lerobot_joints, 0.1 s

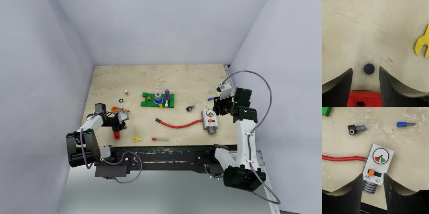R joints -12 53 57 -52 -22 -24, 240 -305 215, 68 24 -70, 35 -94 1, 31. L joints 12 74 31 -37 45 79, 212 250 40, 25 -67 -70, -94 -33 -3, 42. Camera -163 8 966, 48 0 -88, -1 -100 -1
{"right_j1.pos": -11.6, "right_j2.pos": 52.7, "right_j3.pos": 56.7, "right_j4.pos": -52.4, "right_j5.pos": -22.2, "right_j6.pos": -24.4, "right_grip.pos": 35, "left_j1.pos": 11.5, "left_j2.pos": 74.1, "left_j3.pos": 30.8, "left_j4.pos": -37.0, "left_j5.pos": 45.0, "left_j6.pos": 79.2, "left_grip.pos": 48}

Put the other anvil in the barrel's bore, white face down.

{"right_j1.pos": -11.6, "right_j2.pos": 52.7, "right_j3.pos": 56.7, "right_j4.pos": -52.4, "right_j5.pos": -22.2, "right_j6.pos": -24.4, "right_grip.pos": 35, "left_j1.pos": 11.0, "left_j2.pos": 76.1, "left_j3.pos": 30.4, "left_j4.pos": -36.4, "left_j5.pos": 44.8, "left_j6.pos": 79.8, "left_grip.pos": 49}
